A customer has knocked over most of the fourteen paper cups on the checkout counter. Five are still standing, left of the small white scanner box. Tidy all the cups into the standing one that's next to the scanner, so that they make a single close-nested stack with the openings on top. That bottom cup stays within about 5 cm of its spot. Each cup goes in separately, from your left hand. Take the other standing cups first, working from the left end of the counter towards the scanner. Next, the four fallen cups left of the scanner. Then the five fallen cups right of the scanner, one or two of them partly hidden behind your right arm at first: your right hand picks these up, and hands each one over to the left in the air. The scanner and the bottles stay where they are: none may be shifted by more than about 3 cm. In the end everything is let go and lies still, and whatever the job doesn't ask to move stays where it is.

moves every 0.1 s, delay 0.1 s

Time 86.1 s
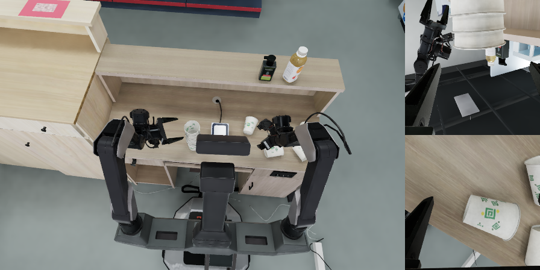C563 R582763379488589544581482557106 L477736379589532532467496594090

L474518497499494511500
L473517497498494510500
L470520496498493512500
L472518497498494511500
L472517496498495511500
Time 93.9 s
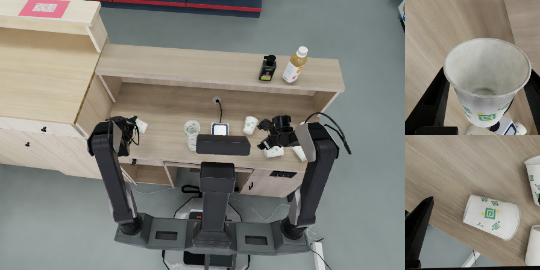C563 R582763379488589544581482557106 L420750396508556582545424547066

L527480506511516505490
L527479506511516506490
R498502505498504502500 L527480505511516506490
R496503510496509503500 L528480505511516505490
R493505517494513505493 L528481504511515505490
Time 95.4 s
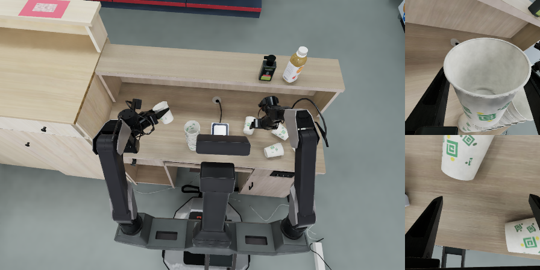C563 R575769398488596526599513498087 L460723399568516572565442451066

R493507508496507503500 L515493500507508502490
R494506507496509503500 L515493499507508502490
R493504509496508503500 L515493499506507502490
R494505506496506503500 L512493499505506502490
R495504504498503502500 L507496499503504501490
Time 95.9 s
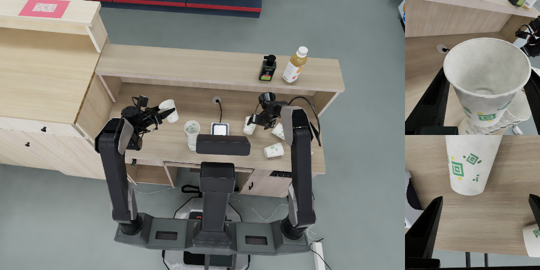C563 R573771402486597521597518482087 L467720399576511564560450437066

R496504503498503502500 L506497500503503501490
R495503503497505502500 L507496499504504501490
R495503505497506503500 L509496499504505501490
R494504505497506503500 L508497499503504501490
R495505505497506502500 L508497499503504501490
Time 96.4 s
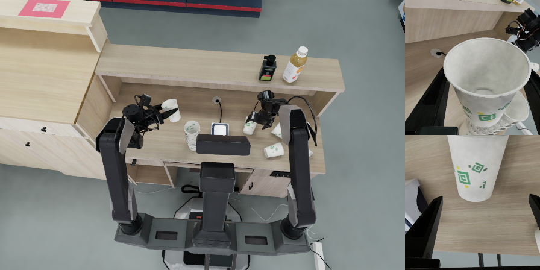C563 R571772405484597519594521473087 L470718398580509559556455430066

R497504503498503501500 L505498499502502501490
R497502501 L503499500
R498501500
R498500500
R498500500
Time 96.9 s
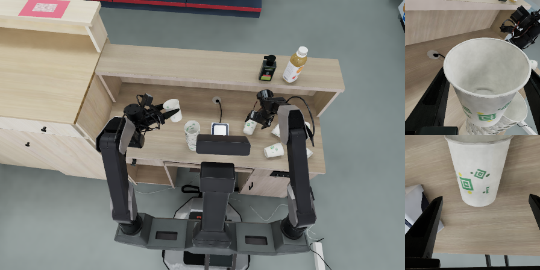C563 R571773406483597518592522468087 L472718398582508557554457428066

R498500499
R498500499
R498500499
R498500500
R498500500
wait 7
R496510502 L510498494504504502490
R493520503 L520496488507507504490
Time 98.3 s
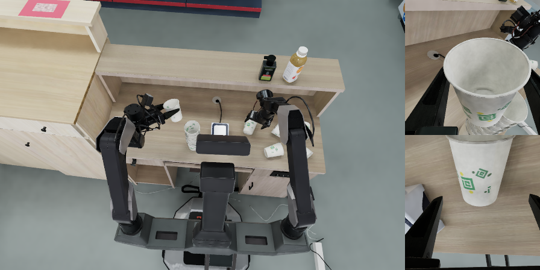C563 R570773406483597518592522468087 L472718398582508557554459427066

R493527504 L529495483509510505490
R494528503 L533494480511511506490
R497519503 L524495484508508504490
R497517503 L524497483508509504490
R497518505 L528499481511510506490
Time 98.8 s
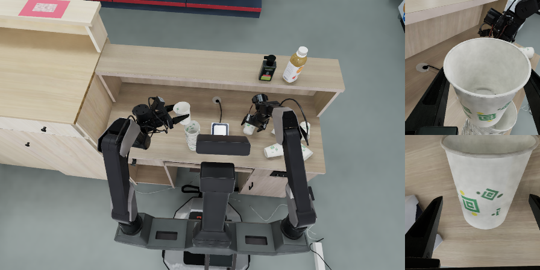C563 R567784407483597516592522468087 L484715391589506546546477414066

R498512504 L521500485506508504490
R500507501500500500492 L514500489505509502490
R501502500500500500492 L512501491507512503490
R501500501501501500484 L510503493507511503490
R502499502501501499484 L507504496505509503490
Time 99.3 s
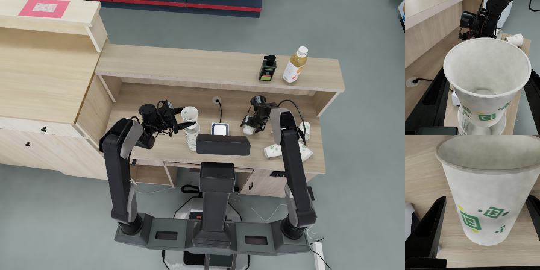C563 R566788408482597517592522468077 L493715384595507531531494405066

R502499501501500499484 L503508498503504503490
R501499501500500500484 L501511500503501502490
R501499501500500500484 L500517500501499501490
R501500500500500500484 L500522500
R502492500501499500492 L500525499499498500490
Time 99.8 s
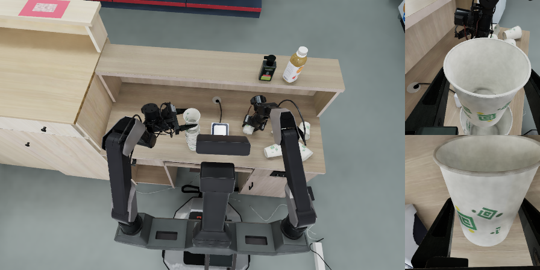C563 R566787408482597517592522468059 L494720384596507527527501404066

R502484501501499500492 L500525499499497500490
R501481501505496501492 L500525498498497500490
R499481501509493502490 L500525498
R498481498511491503490 L500524498498498500490
R496480497512490503490 L499523498
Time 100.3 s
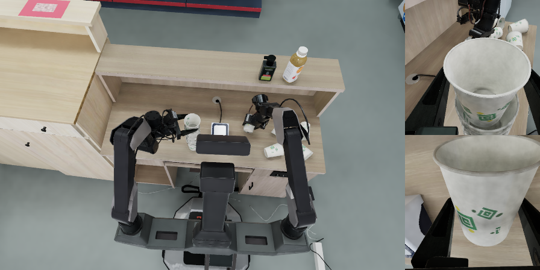C563 R566782408479595523594526477059 L494730384595507531531501405066

R495479495512490503490 L499515498499499500525
R493479494512489503490 L499507498499500500525
R492480492512489503490 L499502499499500500517
R491480492513490503490
R491480490513490503490
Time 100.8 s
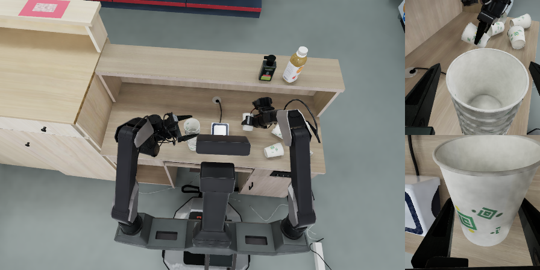C563 R562774406469588537594533501059 L494735383595508532532500405090

R491480489512490504490
R491481488512490504490
R492481488513490503490
R491482487513490503490 L490491496
R491482486512490503490 L482481492
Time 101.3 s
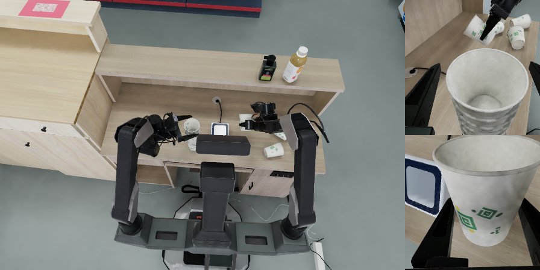C563 R557765402457576548590535525059 L494735383595508531531500405090

R492482486512490503490 L481477494499501502500
R492482485513490503490 L486480497498504503500
R492482485513490503490 L499484502497506504507
R492483484512490503490 L509486507498506504507
R492483484513491503490 L521488507497508504507
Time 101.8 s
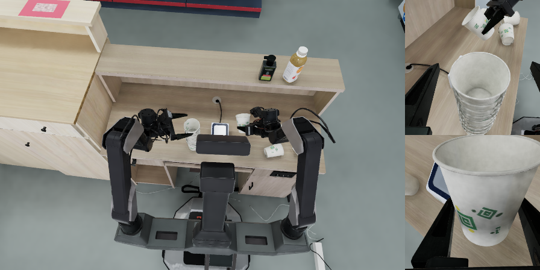C563 R552757395444562554582532548059 L489728381596514525526496404094

R492483483513491503490 L529490506496510504500
R492484482512490503490 L535492506495510504500
R492484483512491503490 L538494507496510505500
R496489489508495502490 L528497504497507503500
R496491488507494501490 L528499503497507503500
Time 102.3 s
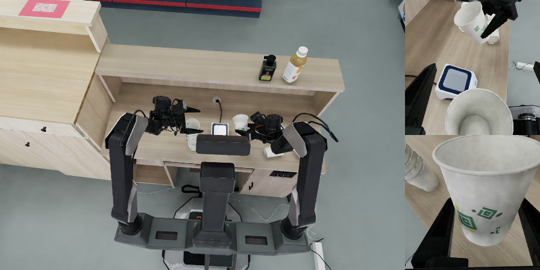C563 R547750388432548556571524566059 L503724383597523509511491401099

R495488487509493502490 L533500503496508505500
R496489488508494502490 L532499503497507504500
R496490488508494502490 L532500501497507503500
R496490489508495502490 L531502500496507504500
R496492489507496501490 L530503500496507504500
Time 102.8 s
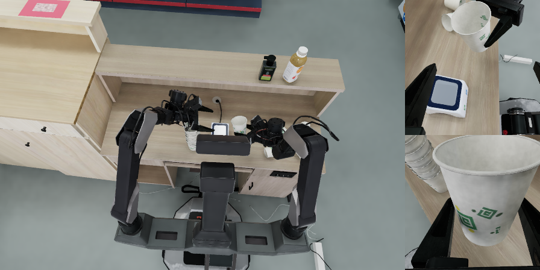C563 R544745383425538554563516576059 L516725383595531496501484401099

R497494492505496501490 L522502500498505502500
R498495494503497501490 L517502500499504501500
R500496495503498500490 L515502499499503502500
R500496495503498500490 L514502499499503502500
R500497496503499500490 L512501498
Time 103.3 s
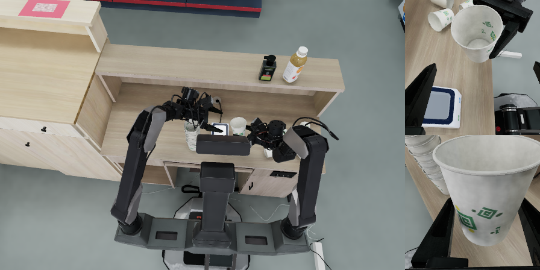C563 R543742380422533552559512580059 L525726382593535488495479402099

R500497497 L510502499500502501500
R499498497502499500490 L509502499499502501500
R499497497 L509501499499502501500
R500497497502499500490 L509501499499502501500
R500498497 L508501499
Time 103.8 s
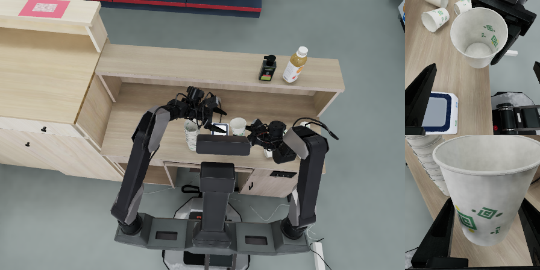C563 R542741379421532552557510581058 L529726381592536484492477403099

R501498498 L505501500
L502501500
hold
hold
hold
hold
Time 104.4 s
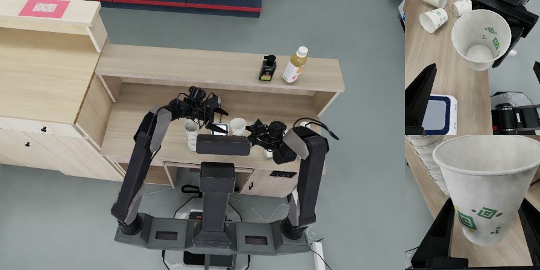C563 R542741378420531552557509582058 L531727381592536483491477403099

hold
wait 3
L511503499
L522507497501500500500
L528509495
L528510495
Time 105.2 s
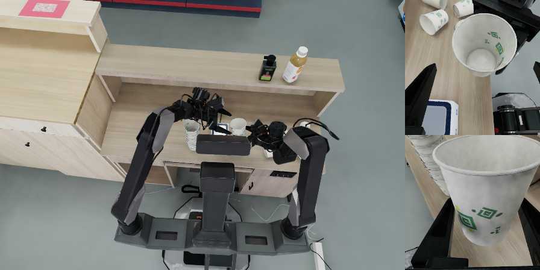C563 R542741378420531552557509582058 L536728380592537484492478403099

L524509497501500500492
L521508497501500500492
L513503498500500499484
L505500500500500499484
L500499501500500500484
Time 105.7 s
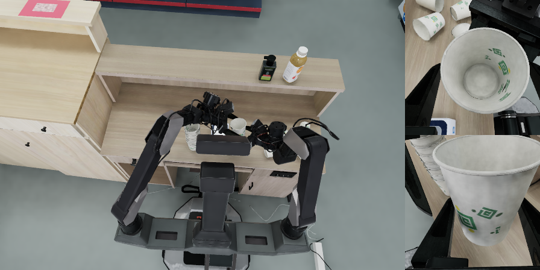C563 R542741378420531552557509582058 L545732378591537483491478403083

L500498501500500500484
L500499501500500499484
L500499501500500499484
L499499500500500500484
L499499501500500499492
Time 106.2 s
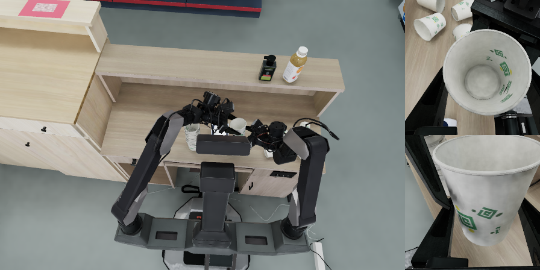C563 R542740378420531552557509582058 L545732379591537484492479403067

L499500500500500499492
R500501500501499500525 L499499501500500499492
R499501500500499500525
R500500500500500500517
hold
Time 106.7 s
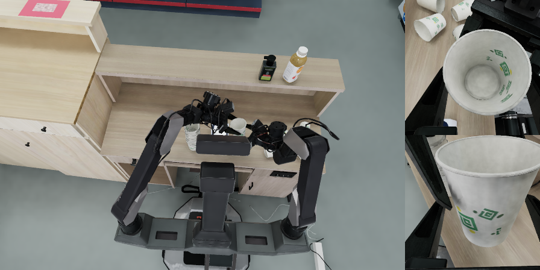C563 R542740378420530552556508582080 L545732379591537484491479403067

hold
hold
hold
R512497493
R524492486
R527492487501498496500 L493500503
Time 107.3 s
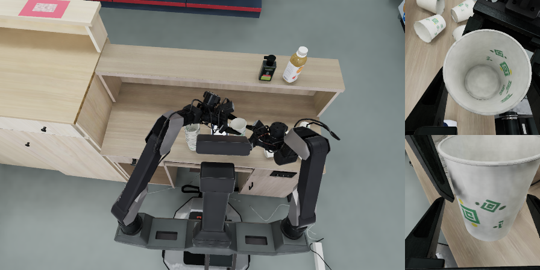C563 R544740376419531551555509583082 L545732379592536484491479403067

R522493491502496493500 L486500506
R518501496501494490505 L476493506501500502490
R517507501501492488505 L470482504
R511504504501495492500 L480482502
R512507504500496493500 L479482501502499500490
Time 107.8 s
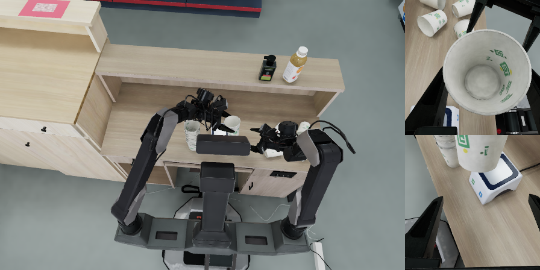C563 R553742371420543542547501588086 L537728381591537484491480402067

R516513501501493490500 L474483498
R516514502500495491500 L473486499500499502490
R518514503499495491505 L472481501
R520519502499493489505 L470480498502500501490
R519516503499495490500 L472485499
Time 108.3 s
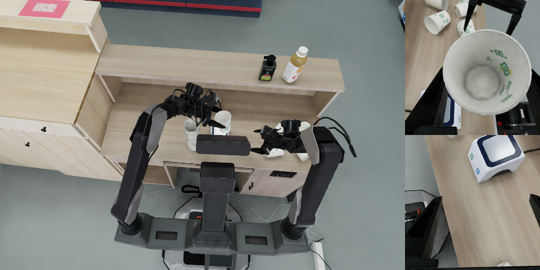C563 R560748370424556532535494593089 L526720381591538485491483402067

R520517503499494490500 L471485498501499501490
R523518502499492489500 L468486497502499502490
R522516504498495490500 L471488497
R523516504498495490500 L469488497501498501490
R525517503499492489500 L466491496501498501490
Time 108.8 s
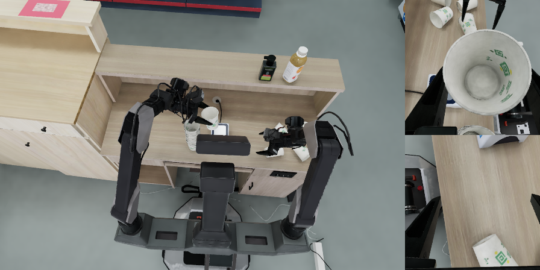C563 R570756370431569522521490597091 L512713380591540487492487401067

R523515503498494491500 L468494496501498502490
R524514503498494491500 L468496496
R527515503499492489500 L465498494501499502490
R524513504498494491500 L468500496500498502490
R523513504498493491500 L468500495501497502490
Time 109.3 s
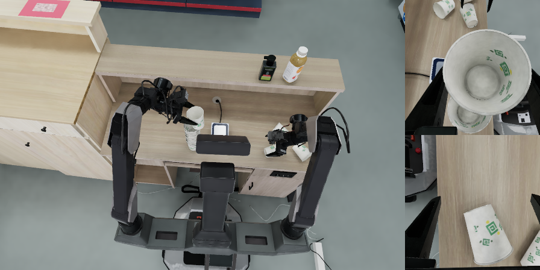C563 R581763370442581511505490599091 L496710379590542490493490401067

R525514504498491489500 L465502492502498502490
R523512505498494491500 L468502492501498502490
R518510505498494492500 L473504491500498504490
R515509504498494492500 L477505489501499505490
R512508505499494493500 L479504489501500505490
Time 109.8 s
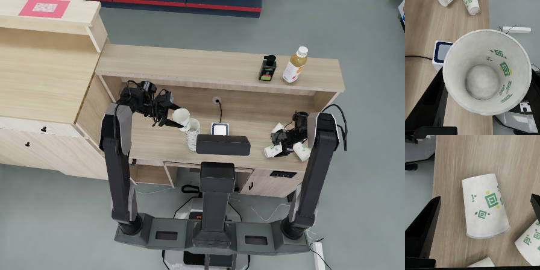C563 R591769370455589501490494599091 L482711376589546493495494400067

R509506504499495495500 L483503490501500504490
R506504503499497497500 L489503494
R505504504499497496500 L496503492501500503490
R504504504499496495500 L500503491501501504490
R503504504499496496500 L502502490501502504490
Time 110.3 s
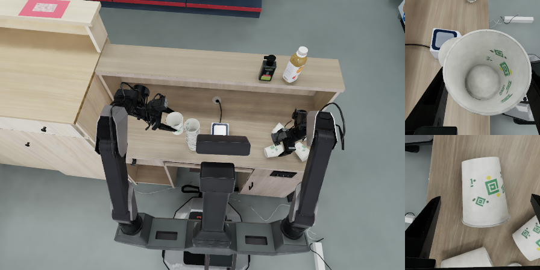C563 R595771372463593496482497598091 L476713373586551495496497400067

R501504503499496497500 L503501491501503504490
R502504503500496496500 L503502491501503504490
R501504503500496496500 L503502491502502504490
R500503503499497497500 L503501491501502504490
R500502502 L502500494
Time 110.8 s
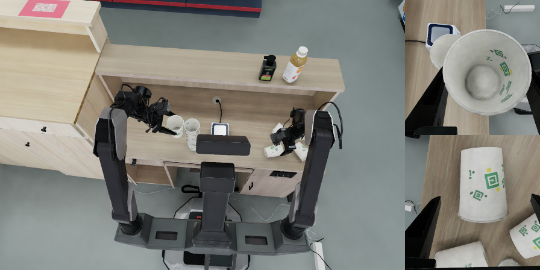C563 R597773373470595493477500597091 L477714369582556494493499400067

R499501502 L501500497
L501501498
L501501498
hold
L500501498
hold
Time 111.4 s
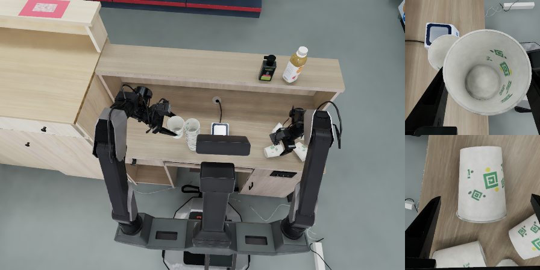C563 R597773373470595492476501597091 L477714369582557493492500400067

hold
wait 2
R497510498 L511499510500498500490
R495520496 L521498521501496499490
R495518495 L518497517503498499490
R496516494 L519499518502498500490
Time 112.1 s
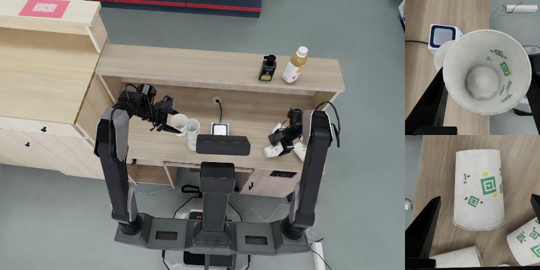C563 R596777373471595493475500597091 L482713372582557496496499400067

R496516496 L524500523501496500490
R495518496 L528500526502496499490
R494520495499500500492 L520501517501503499490
R494521496500500500492 L511501510502509499490
R496514496499500500484 L506502507500508499490
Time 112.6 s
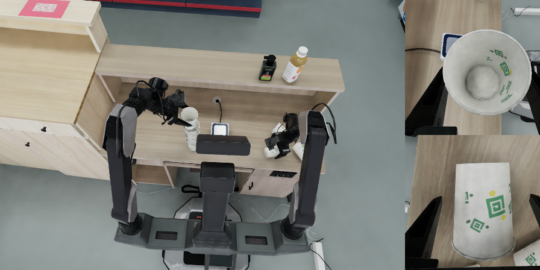C563 R594785373471595493475499597086 L491713380582557497497500400067

R498506496499500500484 L504502506500506500490
R500501498500500500484 L502503504500502500490
R500500499500500500484 L502505503
R500500499500500500484 L501507502500498499490
R500500500500501500484 L500509501500497500490
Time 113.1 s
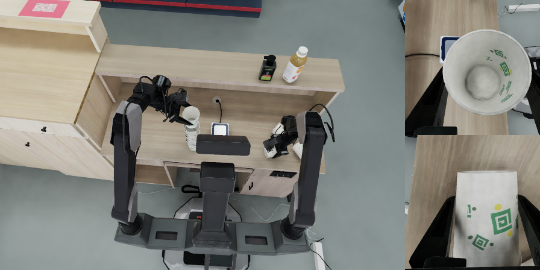C563 R593787371471595492475500597060 L493716382581557492491500400067

R500500500500501500484 L500510500500496500490
R500500500500500500492 L500511500500496500490
R500492500499502500492 L500512499500497500490
R500483500498503500492 L500513499500497500490
R498481500496508499490 L500514499500496500490
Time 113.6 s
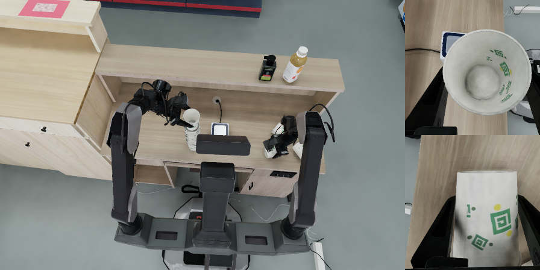C563 R593786371470595490476503597059 L493721382582557497497500400067

R497483501494513498490 L500515499500496500490
R492486497491515498490 L500515499500496500490
R489487496490516498490 L500516500500496500490
R486487494490515499490 L500516500501497500490
R485487494490515499490 L500516499500497500490
